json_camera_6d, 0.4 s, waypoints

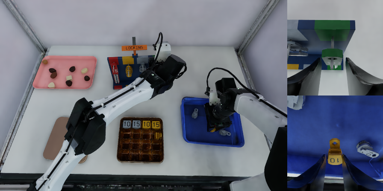R 292 136 715, -1 41 91, 100 -7 4, 23. L 61 -119 760, -8 -57 82, 100 -7 4, 40. Camera 737, 0 -49 -87
{"right": {"position": [0.292, 0.136, 0.715], "rotation": [-0.079, -0.912, 0.404, 0.997, -0.069, 0.038], "gripper": 0.023}, "left": {"position": [0.061, -0.119, 0.760], "rotation": [-0.036, -0.822, -0.569, 0.996, -0.074, 0.043], "gripper": 0.040}}

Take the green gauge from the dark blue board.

{"right": {"position": [0.292, 0.133, 0.713], "rotation": [-0.087, -0.914, 0.397, 0.996, -0.077, 0.041], "gripper": 0.000}, "left": {"position": [0.063, -0.118, 0.760], "rotation": [-0.030, -0.825, -0.564, 0.997, -0.062, 0.038], "gripper": 0.040}}
